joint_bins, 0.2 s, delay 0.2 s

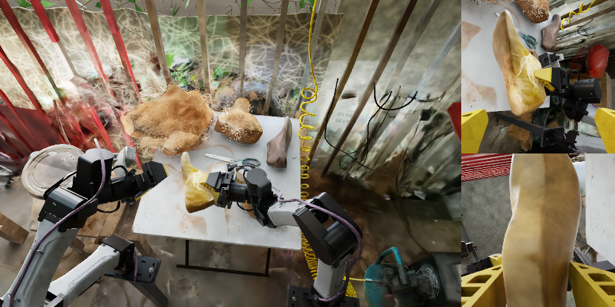R joints 46 104 45 52 -41 91, 238 97 163, 5 99 -10, -11 -10 -99, 51. L joints -15 37 62 -62 21 -52, 165 204 294, 63 -54 -56, 14 -63 76, 94. Camera -206 -70 1028, 56 11 -82, 19 -98 0

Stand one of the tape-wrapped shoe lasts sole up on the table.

129 127 125 130 133 135 25 115 122 123 134 120 116 255
